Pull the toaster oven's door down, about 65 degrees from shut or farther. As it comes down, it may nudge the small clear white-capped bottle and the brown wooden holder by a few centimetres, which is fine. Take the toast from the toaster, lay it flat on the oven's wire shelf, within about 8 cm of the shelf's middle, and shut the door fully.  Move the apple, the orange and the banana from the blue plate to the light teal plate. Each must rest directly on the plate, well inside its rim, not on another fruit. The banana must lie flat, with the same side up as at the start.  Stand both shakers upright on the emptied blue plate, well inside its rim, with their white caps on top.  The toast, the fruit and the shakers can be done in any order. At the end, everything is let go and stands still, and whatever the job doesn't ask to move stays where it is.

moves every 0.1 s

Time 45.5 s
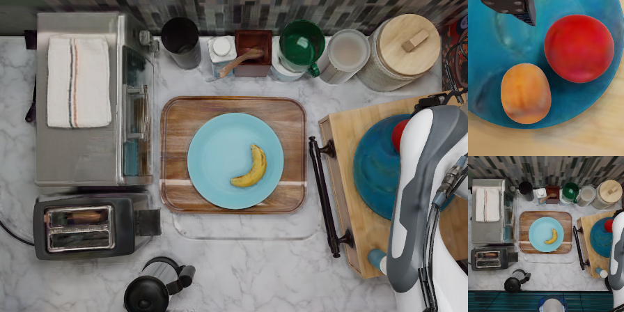C587 R600713269501600500534500406088e540618167

hold
R503512503
R508522505
R508530506
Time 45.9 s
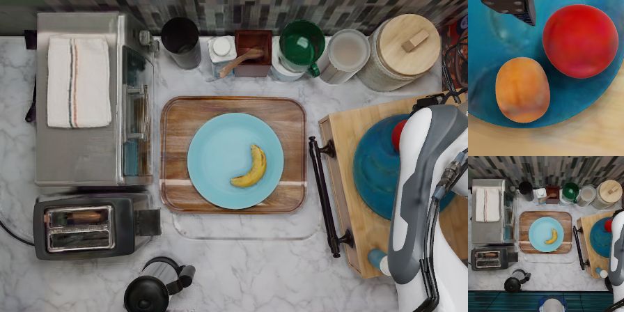C587 R601719270500600500534500406088e542620169

R506526504
R501513502
R501511500
R500513500
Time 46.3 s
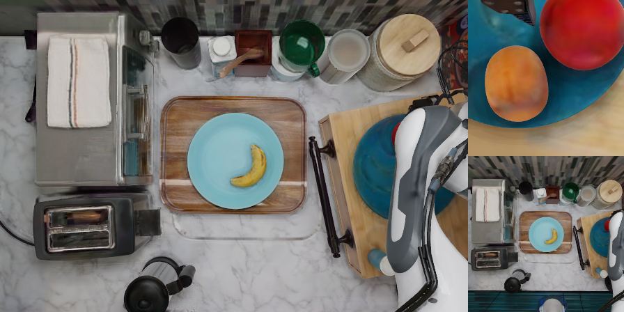C587 R602725270500600500534500406088e543622170

R501516500
R501513501
R501508500
R500507500
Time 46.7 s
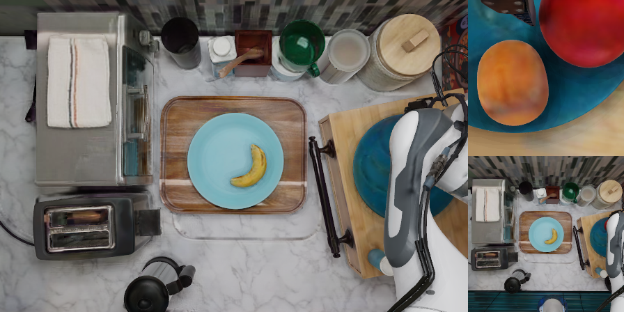C587 R602731270500600500534500406088e544623172

R500508501
R501508501
R501507501
R500504500
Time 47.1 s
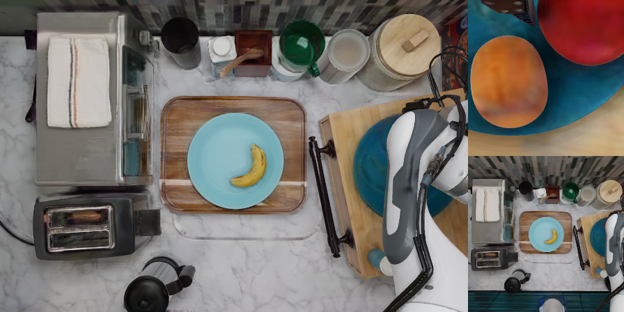C587 R602734271500600500534500406088e544624172

hold
R500500500500501500460
R501501500500501500460
R500500500500500500460
